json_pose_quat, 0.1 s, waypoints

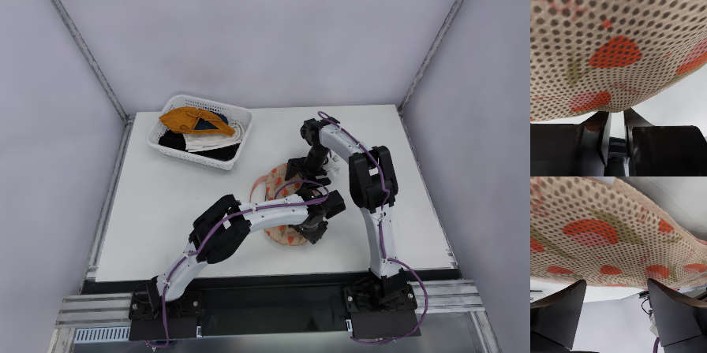R 362 -88 48, -23 27 -93, -92 -37 12, 75. L 187 -145 18, 17 -9 -98, 70 -69 18, 11. Camera -163 19 953, 53 -1 -85, -3 -100 -1
{"right": {"position": [0.362, -0.088, 0.048], "rotation": [0.045, -0.810, 0.558, 0.176], "gripper": 0.075}, "left": {"position": [0.187, -0.145, 0.018], "rotation": [0.075, 0.916, 0.389, 0.060], "gripper": 0.011}}

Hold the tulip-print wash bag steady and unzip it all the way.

{"right": {"position": [0.357, -0.101, 0.022], "rotation": [0.002, -0.810, 0.564, 0.162]}, "left": {"position": [0.214, -0.148, 0.009], "rotation": [0.098, 0.911, 0.388, 0.100], "gripper": 0.000}}
